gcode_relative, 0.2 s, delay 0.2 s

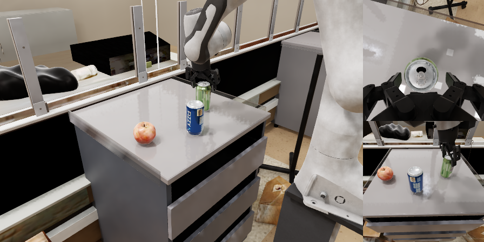R 568 -152 107, 7 -28 -96, -96 -27 1, 85. Camera -137 694 545, 62 -62 -48, -71 -70 0

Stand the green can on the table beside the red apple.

G91 G1 X0.1 Y0.0 Z-0.6 A0.0 B0.0 C0.0 S85.0
